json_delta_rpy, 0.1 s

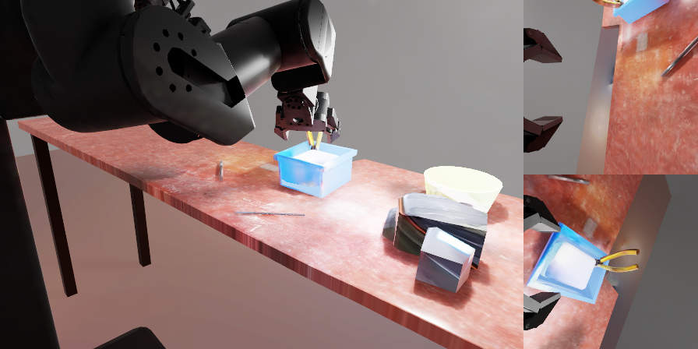R 334 -137 125, 61 45 -65, 60 -80 0, 78. L 335 187 232, 67 5 -74, -18 98 -11, 71. Camera -224 -650 337, 60 71 -37, 76 -65 0

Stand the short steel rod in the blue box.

{"right": {"position": {"x": -8.7, "y": 13.7, "z": -1.8}, "rotation": {"roll": -0.1, "pitch": 0.1, "yaw": 1.5}, "grip": 0.68}}
